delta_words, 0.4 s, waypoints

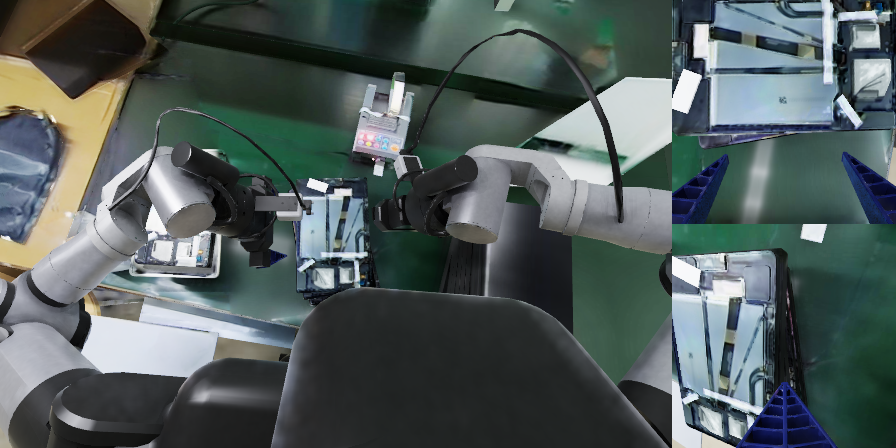R 93 754 184, -37 92 14, 93 36 9, 0. L -105 751 174, 46 89 1, 2 0 -100, 103. Camera 895, 0 97 24, 100 0 0

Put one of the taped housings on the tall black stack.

R left 3 down 20 away 1 tipaway 0 L right 1 down 21 near 1 ccw 1 open 1
